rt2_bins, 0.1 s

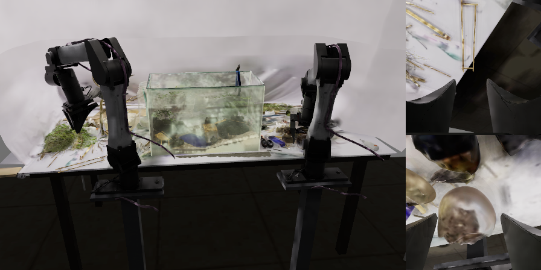R 222 -367 30, 18 -6 -98, -33 -94 0, 87. L 171 498 148, 5 -21 -98, -85 -52 7, 42. Camera -911 157 578, 91 -9 -40, -10 -100 0

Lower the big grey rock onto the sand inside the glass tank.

0 128 128 128 128 128 127 116 128 128 128 128 128 128 131
